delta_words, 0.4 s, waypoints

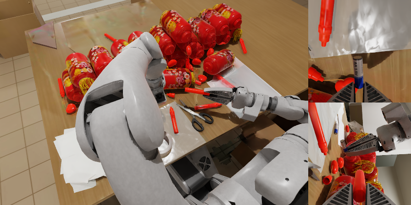R 229 633 508, -96 5 28, -3 -100 8, 20. L -7 678 524, 0 95 33, -94 11 -33, 12. Camera 749, 0 81 58, 100 0 0

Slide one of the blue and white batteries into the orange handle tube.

R right 0 close 20 L right 42 up 16 away 13 ccw 27 tipright 6 close 12
